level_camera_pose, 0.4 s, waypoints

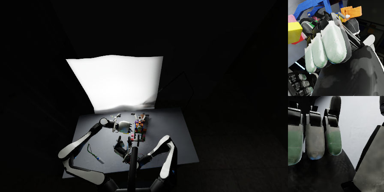R -159 1011 349, 15 41 90, 99 -13 -10, 65, tips 42 114 68, 48 27 78, 19 76 -1, 32 72 -13, 47 73 -29. L -151 1001 425, 8 99 9, 99 -7 -14, 49, tips 12 -109 68, 18 -36 75, 9 -76 -4, 27 -74 -14, 44 -77 -30. Camera 1200, 1 78 63, 100 -1 0
R460753337515541590599487490065t500500500i500500500m500500500r500500500l500500500 L462750356508599509599493486049t500500500i500500500m500500500r500500500l500500500

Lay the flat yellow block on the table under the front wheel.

R461753342516541590598485489070 L462750356508599509599493486003
